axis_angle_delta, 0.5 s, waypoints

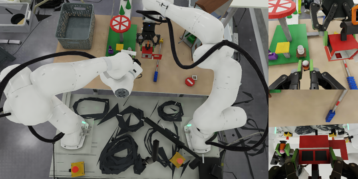R 419 -48 162, -74 3 -67, -4 -100 0, 63. L 376 48 146, 87 -10 -48, -11 -99 -1, 15. Camera -239 24 1178, 37 0 -93, 3 -100 1

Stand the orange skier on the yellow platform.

right position: 0.0 0.0 0.0; rotation: 0.15 0.18 -0.97 0.4; gripper: 2.2
left position: 9.2 7.7 -1.1; rotation: -0.01 -0.10 1.00 6.8; gripper: 0.0
